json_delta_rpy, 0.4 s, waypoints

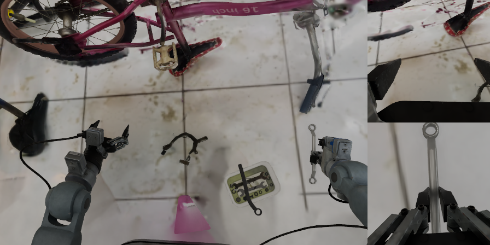R 368 -480 23, 35 -2 -94, -7 -100 -1, 14. L 429 215 247, 82 -12 -56, -15 -99 -1, 101. Camera 230 -118 1084, 23 12 -97, 3 -99 -12

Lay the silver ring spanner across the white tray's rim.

{"right": {"position": {"x": -1.7, "y": -2.7, "z": 80.7}, "rotation": {"roll": -0.7, "pitch": 0.3, "yaw": 0.0}, "grip": 0.00}}
